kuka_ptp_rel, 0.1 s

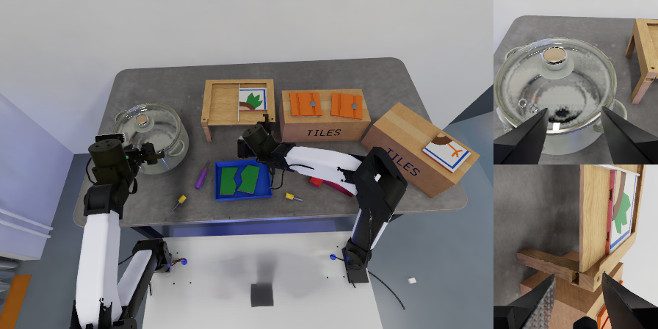R joints 48 102 67 -7 41 -57, 398 -43 140, 84 -4 -54, 54 -5 84, 38. L joints 4 43 49 -36 0 0, 276 323 261, 84 7 -53, 9 -100 0, 44. Camera -117 22 862, 47 0 -88, -3 -100 -2

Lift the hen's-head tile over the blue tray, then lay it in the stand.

R: PTP_REL {A1 -2.86, A2 1.87, A3 8.13, A4 -10.12, A5 -3.41, A6 6.83}
R: GRIP(48.3)
